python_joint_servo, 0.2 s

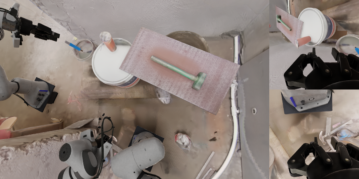R joints 50 -81 71 -170 66 87 -27, -89 -260 252, -3 -17 -99, -100 8 1, 49. L joints -36 -35 5 -149 -35 141 -28, 373 172 508, 20 -60 -77, -24 73 -64, 56. Camera 232 -503 1150, 7 24 -97, 40 -90 -19
right.servo_j([0.869, -1.412, 1.245, -2.972, 1.160, 1.515, -0.477])
right.gripper.move(0.049)
left.servo_j([-0.636, -0.609, 0.093, -2.602, -0.617, 2.454, -0.487])
left.gripper.move(0.056)

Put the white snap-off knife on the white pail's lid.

right.servo_j([1.032, -1.403, 1.542, -2.964, 1.399, 1.567, -0.246])
right.gripper.move(0.050)
